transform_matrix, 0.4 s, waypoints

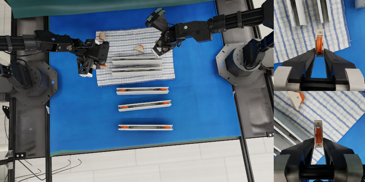R 94 -117 103, 23 17 -96, 63 -78 1, 13. L 39 167 83, -10 -34 -94, -97 26 1, 13. Camera -284 25 959, 21 -1 -98, -10 -100 -1
right matrix: 0.745 0.627 0.229 0.094 0.604 -0.779 0.168 -0.117 0.284 0.013 -0.959 0.103; gripper: 0.013
left matrix: -0.237 -0.967 -0.098 0.039 -0.905 0.256 -0.340 0.167 0.353 0.008 -0.935 0.083; gripper: 0.013

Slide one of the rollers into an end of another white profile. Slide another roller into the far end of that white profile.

right matrix: 0.347 0.933 0.096 0.029 0.877 -0.359 0.318 -0.153 0.332 -0.026 -0.943 0.089; gripper: 0.000
left matrix: -0.066 -0.997 -0.028 0.018 -0.922 0.072 -0.379 0.171 0.380 0.001 -0.925 0.068; gripper: 0.000
